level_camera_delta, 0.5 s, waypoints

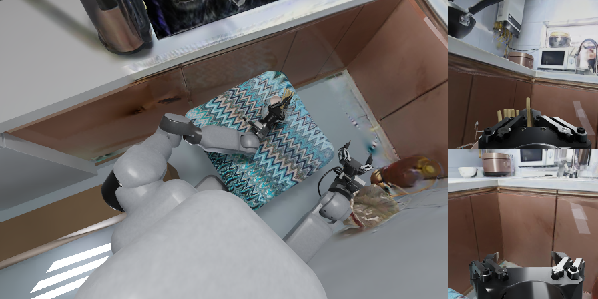R 540 874 247, 57 27 77, 80 0 -59, 88. L 306 946 510, 67 -13 73, 72 -13 -69, 6. Camera 1148, 0 96 26, 100 0 0

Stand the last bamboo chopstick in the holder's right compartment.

L500515499500500500494
